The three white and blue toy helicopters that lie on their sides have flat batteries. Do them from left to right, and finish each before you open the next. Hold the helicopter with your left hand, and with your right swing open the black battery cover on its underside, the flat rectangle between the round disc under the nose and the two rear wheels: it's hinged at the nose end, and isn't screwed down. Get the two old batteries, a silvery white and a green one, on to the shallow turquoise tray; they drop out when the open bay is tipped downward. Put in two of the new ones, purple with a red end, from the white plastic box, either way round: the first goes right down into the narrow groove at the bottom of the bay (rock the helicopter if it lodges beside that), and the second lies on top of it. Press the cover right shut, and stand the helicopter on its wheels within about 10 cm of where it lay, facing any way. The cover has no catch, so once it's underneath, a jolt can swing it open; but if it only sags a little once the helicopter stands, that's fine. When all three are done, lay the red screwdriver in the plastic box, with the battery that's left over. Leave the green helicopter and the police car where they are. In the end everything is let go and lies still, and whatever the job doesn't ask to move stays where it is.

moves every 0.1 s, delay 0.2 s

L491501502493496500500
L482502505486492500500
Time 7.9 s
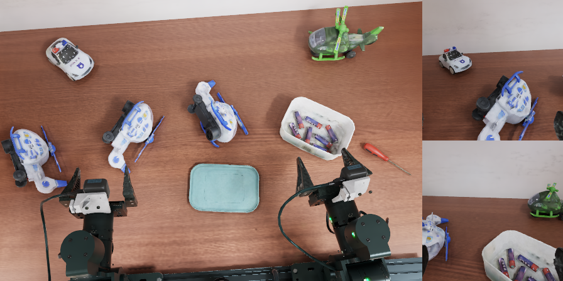C571 R557678302479508597598504521097 L440681296494515599600505505096

L474498508482489500500
L470487510484488502500
L468486512484488503500
L468487513484488504500
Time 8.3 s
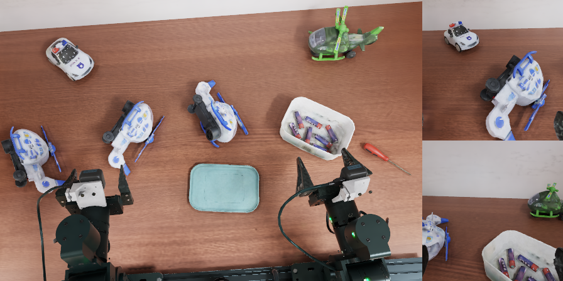C571 R557678302479508597598504521097 L434685298486535593599504514096

L466487514484488504500
L465487515484488504500
L463487516484488504460
L462487516483489505460
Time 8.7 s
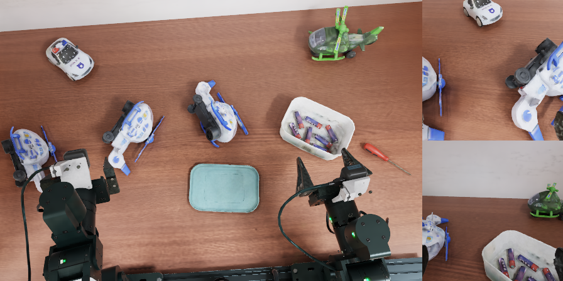C571 R557678302479508597598504521097 L423686302474559577596510525085

L461488517483489505460
L460488518483489505472
L458488518484488505483
L457489518484488506500
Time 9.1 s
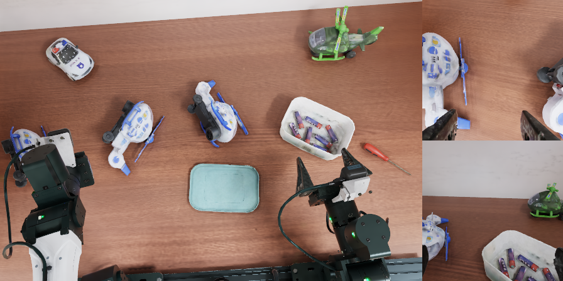C571 R557678302479508597598504521097 L412689306466576555593517533031

L457491518483488506500
L456492518483488505500
L455492519483488505500
L455493519484488506500
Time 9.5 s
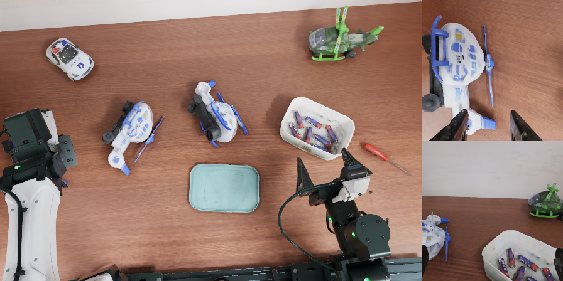C571 R557678302479508597598504521097 L401690310461587531589527537029

L467491514490491506500
L469494511493492506500
L471495509493492505500
L470497510493492504500
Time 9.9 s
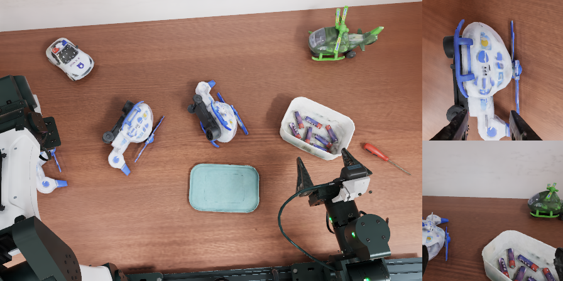C571 R557678302479508597598504521097 L393691314457589515586535538029

L478497507495494504500
L482498506498495504500
L484498505500496504500
L485501505500497503500
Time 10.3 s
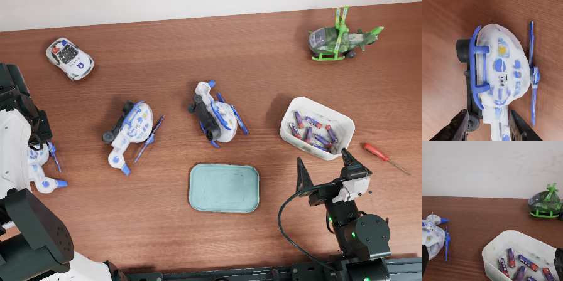C571 R557678302479508597598504521097 L387693315455589505583540539029

L486502505500497503500
L486500506501498503500
L485499507502498503500
L485499507502498503500
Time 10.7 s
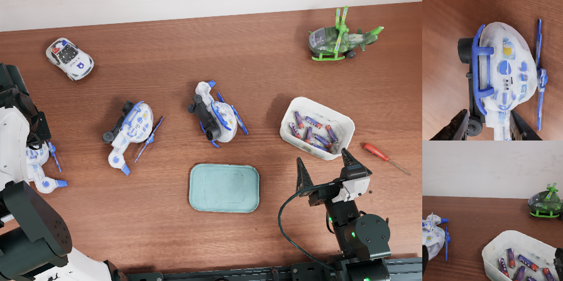C571 R557678302479508597598504521097 L385695315455589502582540540029

L486498507502498503500
L489497508502499503500
L490494508502499503500
L490493507502499503500
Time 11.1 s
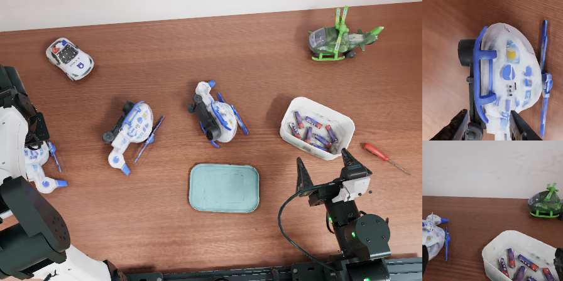C571 R557678302479508597598504521097 L384697315455589501582540541029

L491493507502499503500
L491494506502499503500
L493495504
L495497502
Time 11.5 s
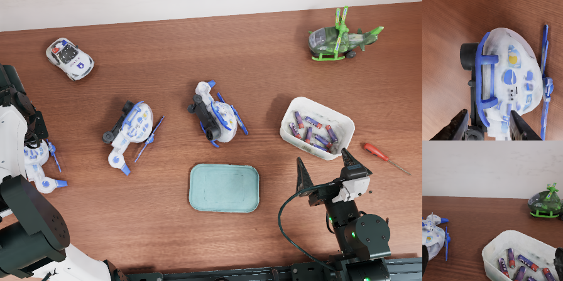C571 R557678302479508597598504521097 L383696316454589502581541542029

L497498501
L499499501
hold
hold
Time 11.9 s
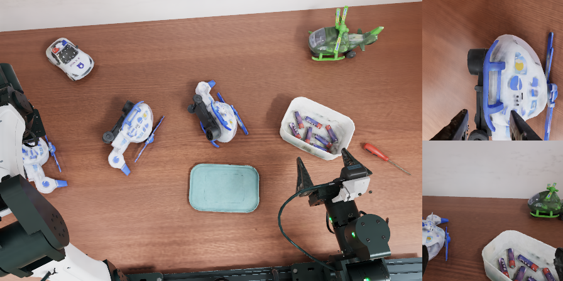C571 R557678302479508597598504521097 L382695317453588503580542542029

hold
L496507498
L493512495499500500500
L494515491
L497520488496500498500
L499522488495501498500
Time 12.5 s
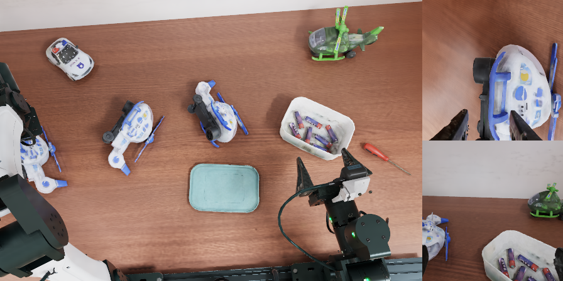C571 R557678302479508597598504521097 L378696318451587505579542544029

L500522489495501498500
L502519489495501498500
L502518490496501498500
L501517490496501498500
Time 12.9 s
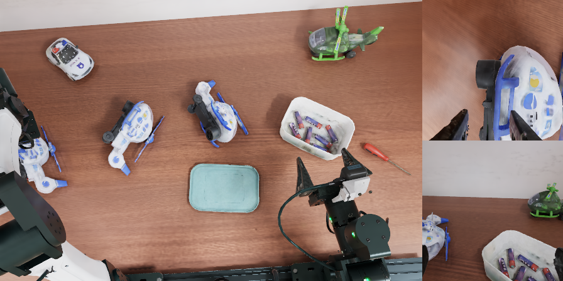C571 R557678302479508597598504521097 L377699317451587504579543544029

L501519490496500497500
L502518490496500497500
L504516491496501497500
L505513492496501497500
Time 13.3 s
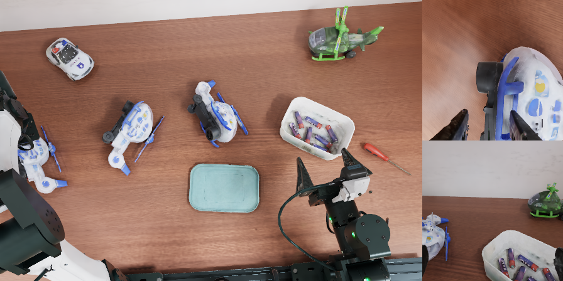C571 R557678302479508597598504521097 L375701316450587504579543544029

L506512492497501497500
L506512492497501497500
L506511492497501498500
L506511492497501497500
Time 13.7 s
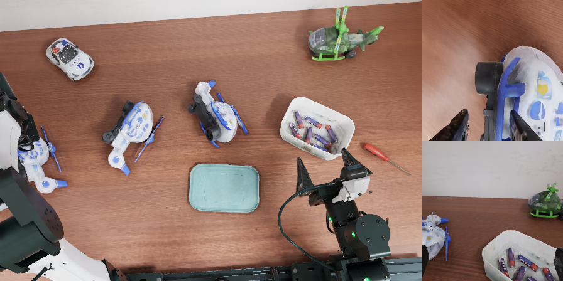C571 R557678302479508597598504521097 L375702316451587503579543543029

L505507494498500498500
L503503497
L503503498
L503503498
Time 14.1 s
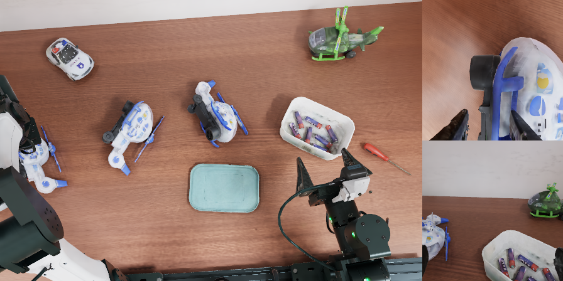C571 R557678302479508597598504521097 L376703315451587502580543542029

L503502498
L503502498
L503502498499500499480
L503502498499500499480
L501501498499500500491
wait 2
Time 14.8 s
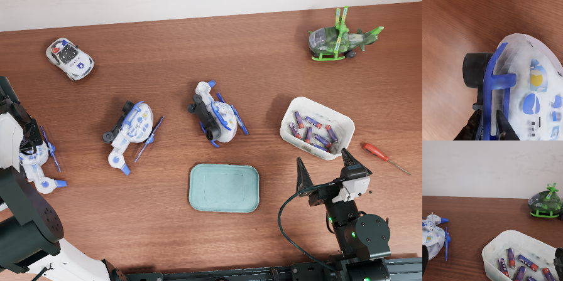C571 R557678302479508597598504521097 L376704314453588502580542542009

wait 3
L500499500500500500490
L500499500500500500490
L500499500500500500494
L500499500500500500494
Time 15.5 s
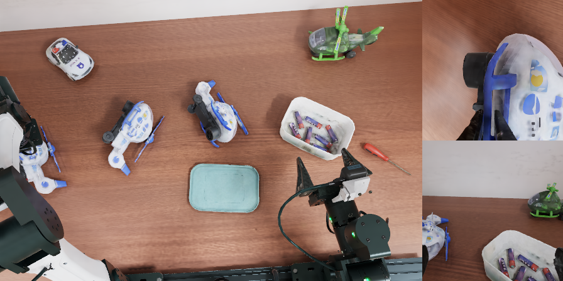C571 R557678302479508597598504521097 L376704314452588502580543542006

L500499501500500500494
L503485502501502501494
L506471504502504501494
L514460507504508502494
L519450515509512504494
L516451521512512505494
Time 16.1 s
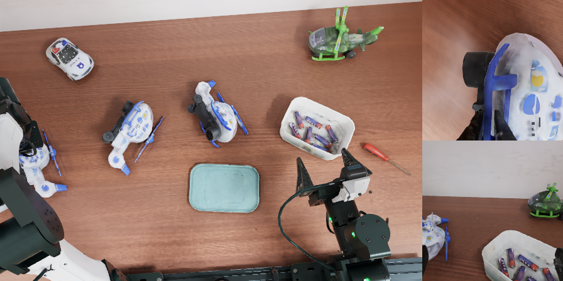C571 R557678302479508597598504521097 L379703311455589497582542539006

L522453518512515504494
L527460514510517504494
L528465512509517504494
L531463515511519505494
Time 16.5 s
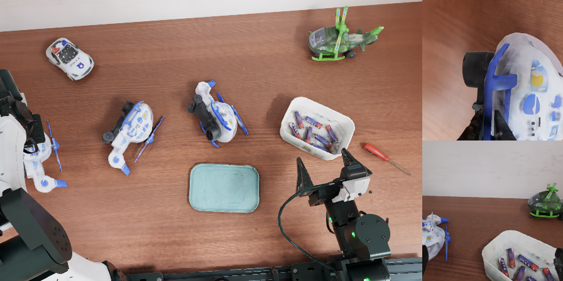C571 R557678302479508597598504521097 L387692315454588512586541530006

L532461515513519505494
L528465513512517505494
L530464514513518505494
L533465514513519506494
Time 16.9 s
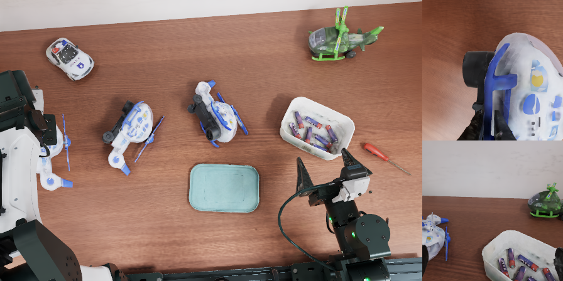C571 R557678302479508597598504521097 L397684318454585527589542518006

L529469511511517505494
L531467512513518505494
L534467512515519506494
L530471511513516505494
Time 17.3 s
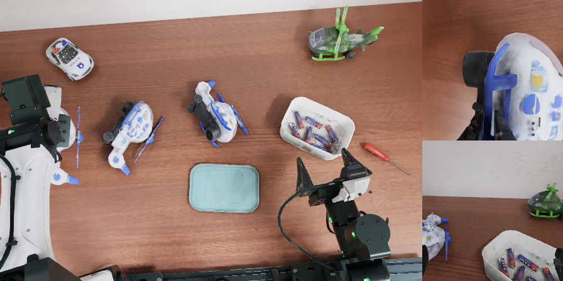C571 R557678302479508597598504521097 L406679319457580542589545507006

L533470511513517505494
L534469512515518505494
L529473510513516504494
L532471509514517505494
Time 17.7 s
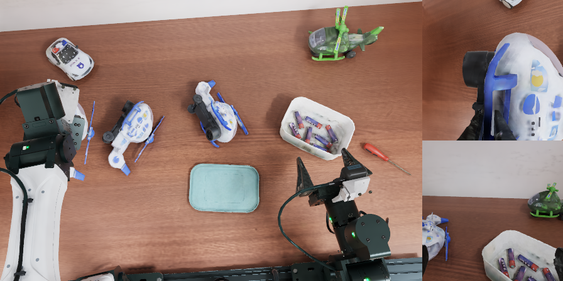C571 R557678302479508597598504521097 L415675321461575554588548498006

L536471510515519506494
L530474508513516505494
L531473507514517505494
L535472508515518505494
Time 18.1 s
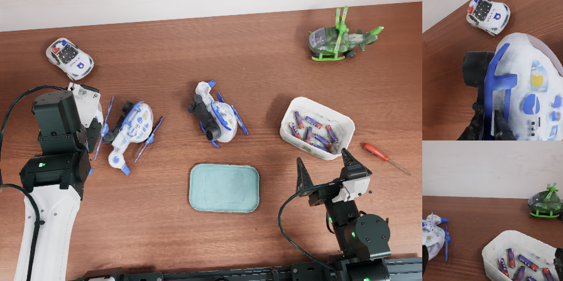C571 R557678302479508597598504521097 L426670323469566568584552487006

L543472507517522506494
L546471506518523506494
L545473503518524506494
L545475502517524506494
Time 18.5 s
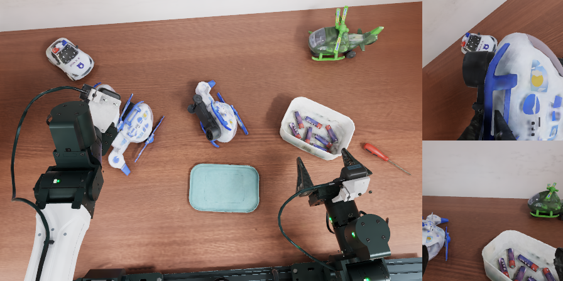C571 R557678302479508597598504521097 L437667325480554582578559479006

L544476500517525507494
L544477499517525507494
L543478497517526507494
L543479495517526507494
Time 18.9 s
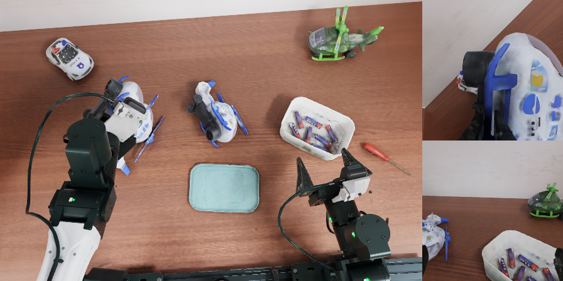C571 R557678302479508597598504521097 L450665325497542591569567471006

L543481492517527507494
L542482490518527507494
L541484488518527507494
L540485487518528508494
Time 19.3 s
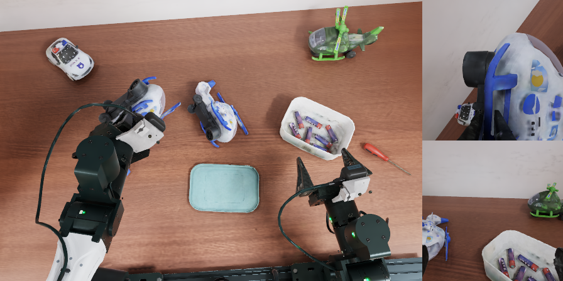C571 R557678302479508597598504521097 L460665323516531594557575466006

L539488484518528508494
L539489482518528509494
L538491480518528509494
L537491479518529509494
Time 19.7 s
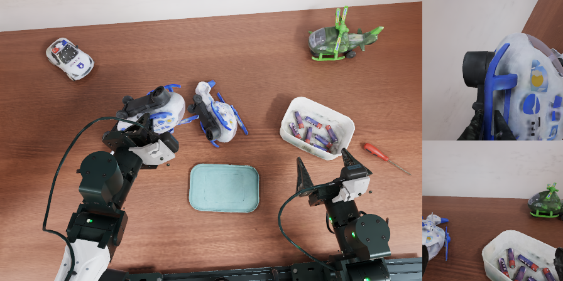C571 R557678302479508597598504521097 L468667320533522592545582464006

R491497500493497497460 L536494477518529509494
R482494500486493495460 L535500476518529510494
R476486502483491492470 L533505474517528510494
R475477504485492492488 L532507472517528510494
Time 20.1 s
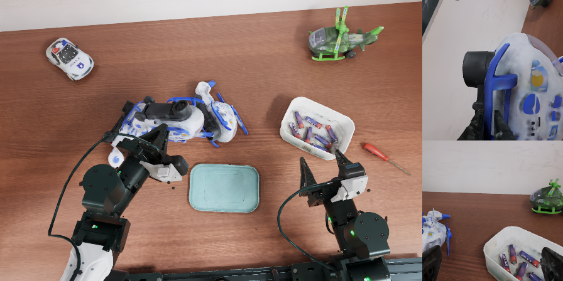C571 R555680302475519595597505525057 L477669314554514583529590466006

R474478506485492491495 L530507471517528510494
R474479507485493491500 L529508470518528510494
R473479508485494490500 L527510468519527510494
R471479508485494491500 L526512467519527510494
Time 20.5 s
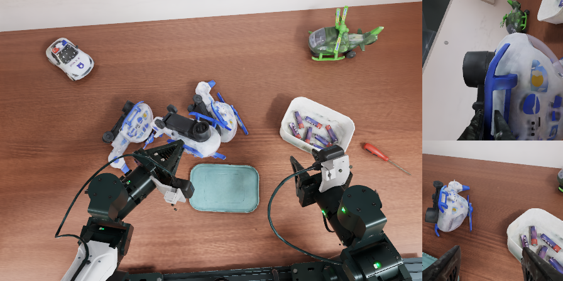C571 R545677302467543584593503535046 L485675307572510569513595472006

R469478509485494491500 L525513464519527509494
R468478510485494492500 L524512463519527508494
R465478510485494493500 L518505471515521505494
R463480510485495493500 L513498480511515503494
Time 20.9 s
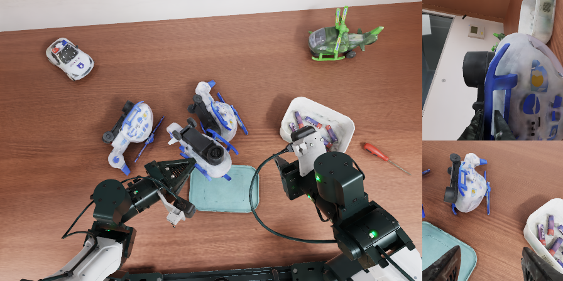C571 R535674303467566567589499545046 L491682298584509553500599484006

R460481509485495493500 L509491489510510501494
R459484509484495493500 L507489493509507500494
R458483508485495494500 L506490494507506500494
R456485507485495494500 L506490495507505500494
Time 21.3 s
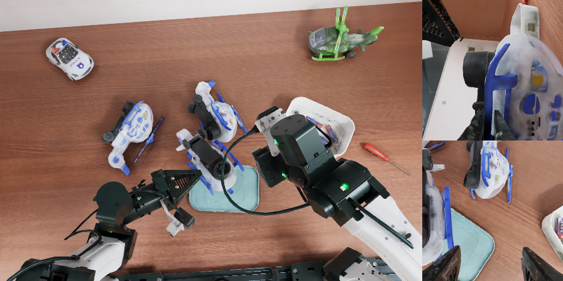C571 R523672304472584546585499552046 L493684294588509546496599488006

R453487506484494494500 L504491496505504500494
R453488505484494495500 L503491499505503499494
R463490504489496498500 L501492500504501499494
R467494502491496500500 L501496502
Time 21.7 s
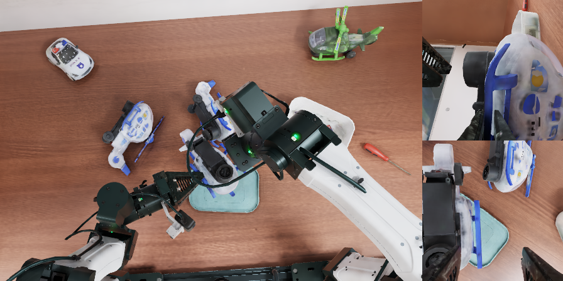C571 R510669307483596524581500558046 L494682292590507542496600494006

R471496499491497500500 L500499502
R471499499491496500500 L500499503
R477501498493497500500 L500499503
R483503498496498501500 L500499503
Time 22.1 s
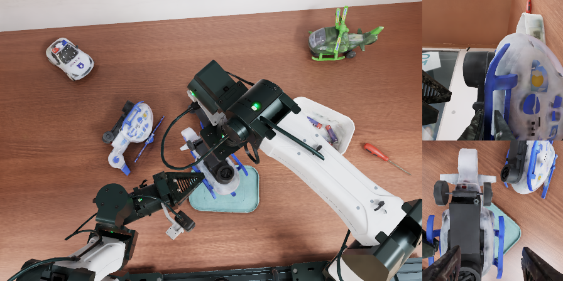C571 R502669307486598513579503561046 L495682292591506542496600495006

R487503498497499502500 L500499503
R489505498498499502500 L499499503
R489506499498499501500 L499500502
R489507499 L499500502
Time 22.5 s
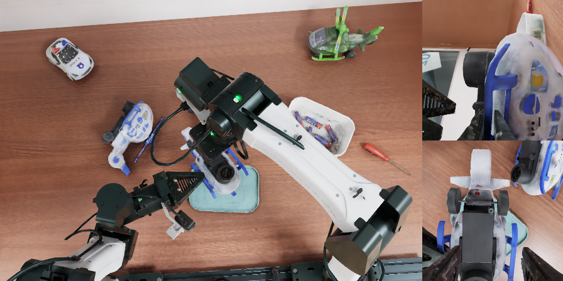C571 R500671307486598511578504562046 L495681292591506542496600495006

R489509499497499501500
R490508499
R491506498
R492503498
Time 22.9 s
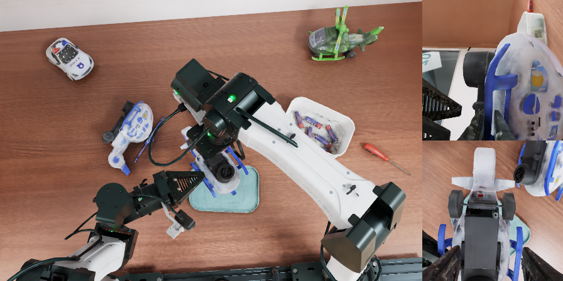C571 R499673307487599509578505563046 L495681293590506542496600495006

R493503498
R493503498
R493503498
R493503498
R495502499
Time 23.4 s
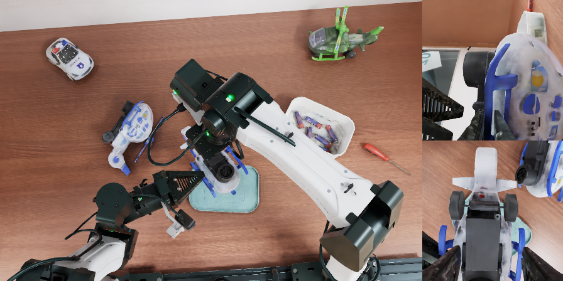C571 R498673307486599509578505563046 L495681293590506542496600495006

R497501500
R498500500
hold
hold
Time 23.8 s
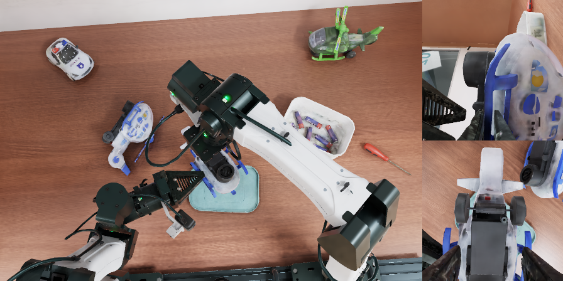C571 R497674307486599508578506563046 L495682293590506542496600495006

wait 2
R499506500499502501500
R498514499498504502500
R500519497497504502500
R504519495496504500500
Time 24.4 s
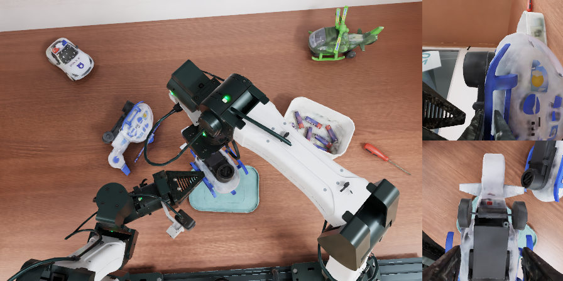C571 R495676308483598508579508561046 L495682293590506542496600495006

R504512496498503500500
R504507497
R504504497
R505501497
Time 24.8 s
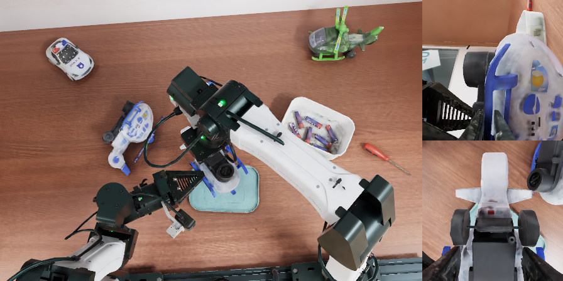C571 R495680307483598507580510559046 L494682293590506543496600494006

R504499498500500500495
R504498498500500500495
R505498498500500500495
R505498498500500500495
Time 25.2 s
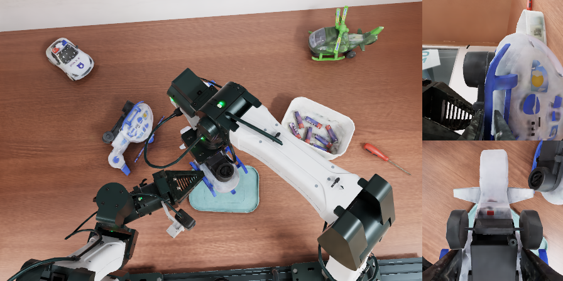C571 R495681307483598506580510559041 L494682293590506543496600494006

R505498498500500500495
R504496499501500500495
R502495500501500501495
R501495500501500501495
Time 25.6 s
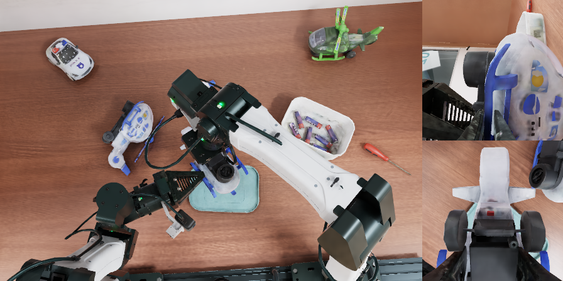C571 R496682306484599505580510559035 L495682293591506542496600494006

R500496500500500501495
R500497499500500501495
R499497499500500501495
R499498499500500501495
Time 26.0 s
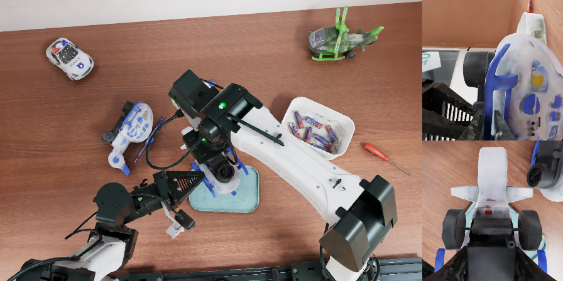C571 R496681306484599506580509559032 L495681293591506542496600495006

R499496499501500501508
R500495499
R501491500502500503500
R501488500504500504500 L500502500
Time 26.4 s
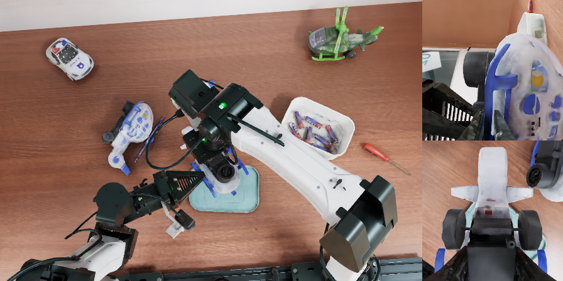C571 R496681307484598507580509559032 L495681293591505542496600495006

R503483497505501505500 L499503500
R504479495506501506500 L499504500
R507478493507501506500 L499505500
R509477492508501506500 L499507500496499501495
